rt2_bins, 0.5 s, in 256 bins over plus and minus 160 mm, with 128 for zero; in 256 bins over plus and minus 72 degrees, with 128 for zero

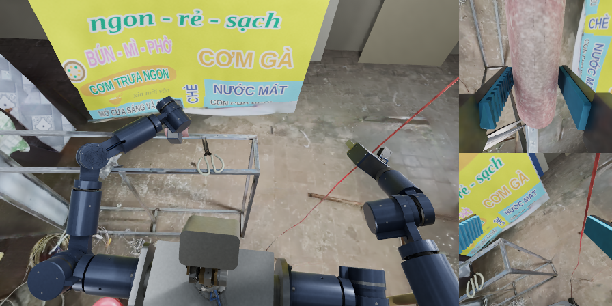R 384 -404 1343, 80 0 -60, -31 -85 -42, 92. L 615 220 1054, 34 2 -94, 94 7 34, 40. Camera -82 -36 2047, 52 3 -85, 9 -100 2

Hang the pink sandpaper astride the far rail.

0 128 128 128 128 128 128 1 133 128 105 128 128 128 149
